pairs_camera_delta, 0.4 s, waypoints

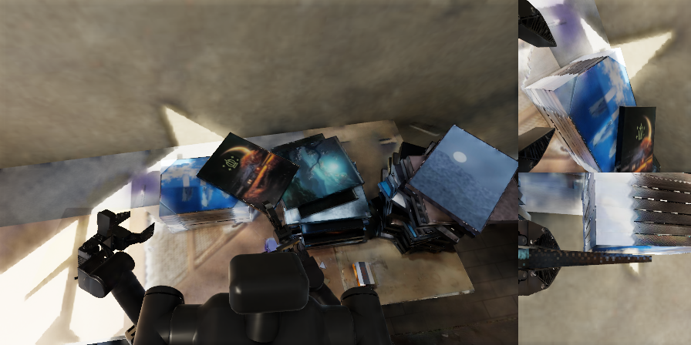R 28 133 1194, -43 -79 44, 1 -49 -87, 21. L -427 169 1107, 33 -34 88, 91 36 -21, 103. Camera 1349, 1 -48 -88

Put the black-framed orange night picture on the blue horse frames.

R: position x=-35 y=-10 z=-33 rotation rx=+0.8 ry=-1.1 rz=-1.6 grip=-21
